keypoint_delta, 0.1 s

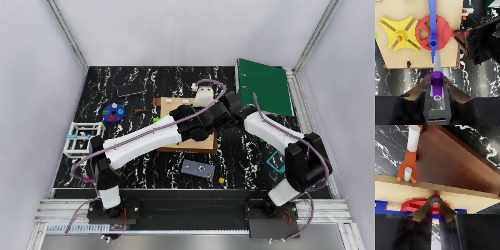R 106 845 519, -14 84 52, 30 53 -79, 8. L 39 714 428, 6 67 74, 100 -2 -6, 18. Camera 968, -1 86 51, 100 1 0

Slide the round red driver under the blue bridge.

R500500500502505494498496506 L498508505475497505510495502
